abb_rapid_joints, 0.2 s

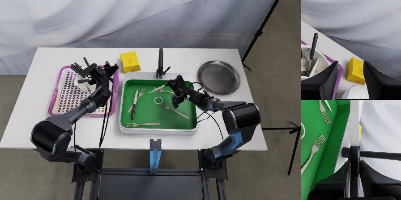R joints 22 95 -31 -36 -41 -66, 364 -116 151, 72 59 -36, 31 18 93, 16. L joints -30 83 -45 -74 -35 31, 408 222 250, 94 13 -31, 27 -86 44, 42. Camera -170 3 974, 47 -1 -88, -2 -100 0
T_ROB_R: MoveAbsJ [21.5,94.7,-30.8,-36.4,-41.4,-66.3], vmax, fine, tool0;
T_ROB_R: g_MoveTo 15.6;
T_ROB_L: MoveAbsJ [-30.1,82.9,-44.8,-74.5,-34.7,31.2], vmax, fine, tool0;
T_ROB_L: g_MoveTo 42.4;

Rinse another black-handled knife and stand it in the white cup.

T_ROB_R: MoveAbsJ [28.6,94.1,-29.4,-26.7,-39.0,-70.9], vmax, fine, tool0;
T_ROB_R: g_MoveTo 0.0;
T_ROB_L: MoveAbsJ [-27.4,81.3,-44.4,-65.9,-23.0,27.7], vmax, fine, tool0;
T_ROB_L: g_MoveTo 42.0;
